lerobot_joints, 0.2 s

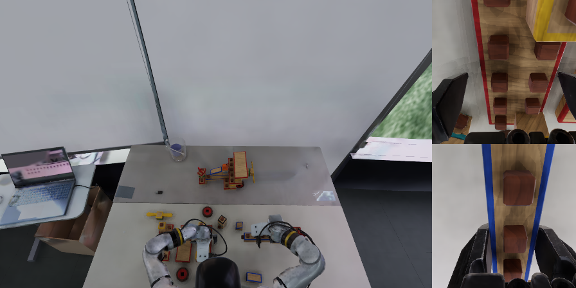R joints -103 -79 114 -13 27 34 58, 259 -245 76, 1 -14 -99, 100 -5 1, 31. L joints -78 42 -81 1 27 -28 -68, 266 55 22, 13 -2 -99, 6 100 -1, 79. Camera -67 -1 1086, 65 -1 -76, -3 -100 -2
{"right_j1.pos": -103.1, "right_j2.pos": -79.2, "right_j3.pos": 113.7, "right_j4.pos": -13.0, "right_j5.pos": 27.2, "right_j6.pos": 33.8, "right_j7.pos": 57.5, "right_grip.pos": 38, "left_j1.pos": -77.9, "left_j2.pos": 41.7, "left_j3.pos": -81.5, "left_j4.pos": 0.9, "left_j5.pos": 27.0, "left_j6.pos": -28.2, "left_j7.pos": -68.2, "left_grip.pos": 98}

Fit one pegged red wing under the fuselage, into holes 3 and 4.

{"right_j1.pos": -103.1, "right_j2.pos": -79.2, "right_j3.pos": 113.7, "right_j4.pos": -13.0, "right_j5.pos": 27.2, "right_j6.pos": 33.8, "right_j7.pos": 57.5, "right_grip.pos": 0, "left_j1.pos": -77.6, "left_j2.pos": 41.6, "left_j3.pos": -81.8, "left_j4.pos": 1.2, "left_j5.pos": 27.5, "left_j6.pos": -28.1, "left_j7.pos": -68.2, "left_grip.pos": 47}
